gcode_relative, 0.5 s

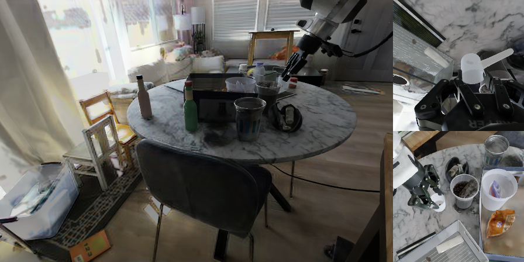R 520 -272 131, 42 19 -89, -46 88 -3, 47. Camera 275 576 338, 58 -65 -49, -76 -65 -5

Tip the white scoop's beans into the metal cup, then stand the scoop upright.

G91 G1 X-0.6 Y0.2 Z-1.6 A-0.2 B0.2 C-0.1 S6.4
